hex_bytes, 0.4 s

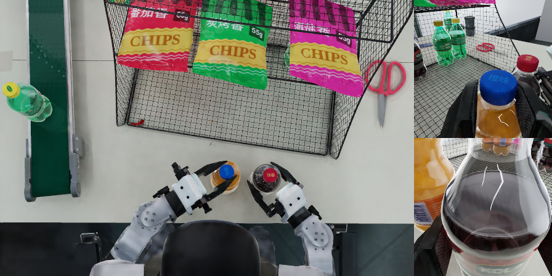R 119 917 128, -59 20 78, 80 1 60, 61. L 41 826 123, 84 8 53, 54 0 -84, 28. Camera 995, 0 97 22, 100 0 0

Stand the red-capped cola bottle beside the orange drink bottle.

80580280380080080075A77280A80C7E17FE814D21
